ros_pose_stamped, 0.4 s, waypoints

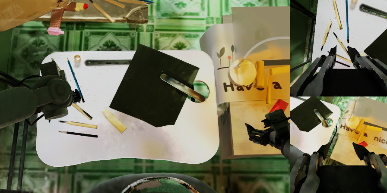R 315 -332 141, 54 21 -82, 35 -94 -1, 69. L 415 249 76, 18 4 -98, 22 -97 0, 33. Camera 119 16 1220, 25 -1 -97, -4 -100 0
right_pose: {position: {x: 0.3150, y: -0.3320, z: 0.1406}, orientation: {x: -0.939, y: -0.168, z: -0.296, w: 0.056}}
right_gripper: {position: 0.0694}
left_pose: {position: {x: 0.4145, y: 0.2494, z: 0.0760}, orientation: {x: -0.989, y: -0.112, z: -0.093, w: 0.010}}
left_gripper: {position: 0.0327}

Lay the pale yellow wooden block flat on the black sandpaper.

right_pose: {position: {x: 0.3149, y: -0.3319, z: 0.1405}, orientation: {x: -0.939, y: -0.168, z: -0.296, w: 0.056}}
right_gripper: {position: 0.0700}
left_pose: {position: {x: 0.3558, y: 0.1104, z: 0.0725}, orientation: {x: -0.933, y: -0.350, z: -0.083, w: 0.028}}
left_gripper: {position: 0.0463}
